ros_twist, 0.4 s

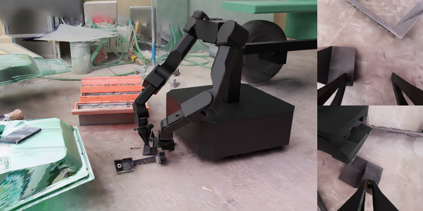R 414 33 69, -5 40 -91, 99 13 0, 10. L 335 81 27, -10 -53 -84, -96 28 -6, 73. Camera 943 1687 925, -32 -88 -34, -94 34 0

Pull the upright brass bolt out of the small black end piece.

right_twist: {linear: {x: 0.006, y: 0.006, z: 0.080}, angular: {x: 0.00, y: -0.01, z: 0.00}}
right_gripper: {position: 0.000}
left_twist: {linear: {x: 0.000, y: 0.000, z: 0.000}, angular: {x: 0.00, y: 0.00, z: 0.00}}
left_gripper: {position: 0.074}
